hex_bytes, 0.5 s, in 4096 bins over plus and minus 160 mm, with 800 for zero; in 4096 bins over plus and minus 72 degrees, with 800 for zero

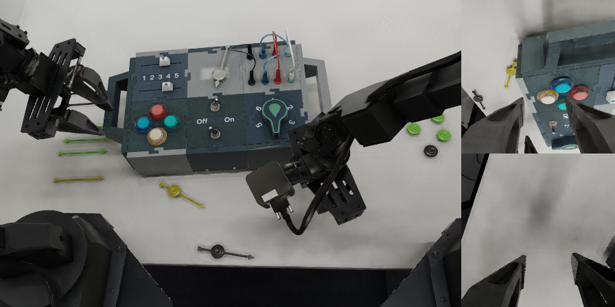R 80 640 234, -8 99 -6, -40 2 92, 40. L -250 557 342, 40 91 -5, 16 -2 99, 39. Camera 706, -8 90 44, 100 8 0

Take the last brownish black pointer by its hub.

B677E68197D382996666B7E67E07FB80380680468D
